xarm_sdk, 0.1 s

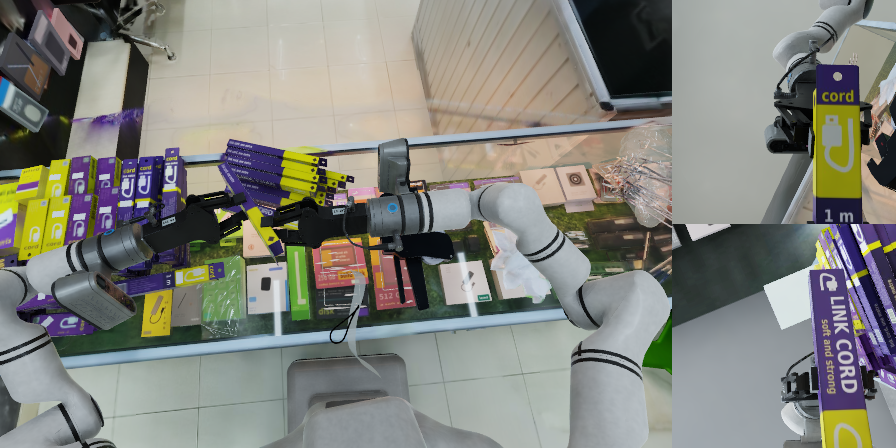R 344 105 219, -1 100 -4, -35 -4 -94, 24. L 389 153 200, 31 -95 -7, -35 -5 -93, 30. Camera 195 27 660, 32 -3 -95, -9 -100 0
right.set_servo_cartesian([344.0, 104.6, 219.2, -92.5, 20.5, -0.3])
right.set_gripper_position(330)
left.set_servo_cartesian([388.7, 153.4, 200.3, -94.3, -20.5, -160.6])
left.set_gripper_position(413)

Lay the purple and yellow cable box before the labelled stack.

right.set_servo_cartesian([344.0, 104.6, 220.4, -92.5, 20.5, -0.3])
right.set_gripper_position(625)
left.set_servo_cartesian([388.6, 153.4, 200.2, -94.3, -20.5, -160.6])
left.set_gripper_position(243)
